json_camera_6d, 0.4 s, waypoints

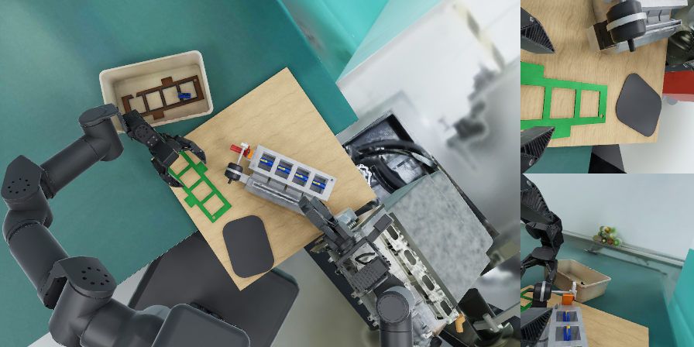R 111 56 1267, -63 -73 27, 34 5 94, 100. L -192 3 1463, 53 54 65, -69 72 -3, 89. Camera 1532, 0 -5 -100
{"right": {"position": [0.111, 0.056, 1.267], "rotation": [0.699, -0.680, -0.221, 0.343, 0.047, 0.938], "gripper": 0.100}, "left": {"position": [-0.192, 0.003, 1.463], "rotation": [0.490, 0.435, -0.755, -0.690, 0.723, -0.032], "gripper": 0.089}}

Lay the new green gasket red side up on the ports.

{"right": {"position": [0.112, 0.056, 1.267], "rotation": [0.699, -0.680, -0.221, 0.342, 0.047, 0.938], "gripper": 0.100}, "left": {"position": [-0.187, 0.037, 1.475], "rotation": [0.439, 0.464, -0.770, -0.751, 0.659, -0.031], "gripper": 0.089}}
